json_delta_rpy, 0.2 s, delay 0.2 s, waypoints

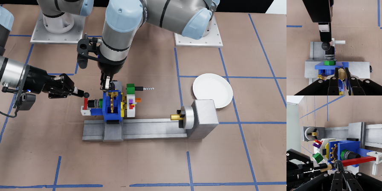R 533 -154 206, -2 81 -58, 2 -58 -82, 0. L 499 -79 206, 2 -26 -96, -100 -3 -1, 15. Camera 869 17 792, -49 6 -87, 2 100 5

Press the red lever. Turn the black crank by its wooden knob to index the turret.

{"right": {"rotation": {"roll": -0.2, "pitch": -0.1, "yaw": 0.4}, "grip": 0.01}, "left": {"position": {"x": -19.7, "y": -2.5, "z": -1.1}, "rotation": {"roll": 0.4, "pitch": 0.8, "yaw": 0.1}, "grip": 0.00}}
